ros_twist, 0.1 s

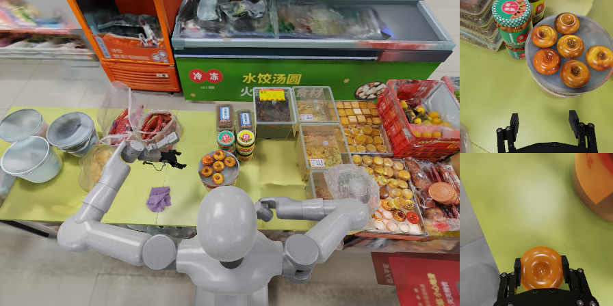R 269 3 39, 22 53 -82, 93 -38 0, 52. L 456 263 265, 32 -60 -74, -87 -48 2, 70. Camera -121 -10 1284, 52 3 -85, 4 -100 -1

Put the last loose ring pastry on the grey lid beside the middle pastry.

right_twist: {linear: {x: 0.000, y: 0.000, z: 0.000}, angular: {x: 0.00, y: 0.00, z: 0.00}}
right_gripper: {position: 0.011}
left_twist: {linear: {x: -0.077, y: 0.112, z: 0.005}, angular: {x: 0.10, y: -0.05, z: 0.09}}
left_gripper: {position: 0.070}
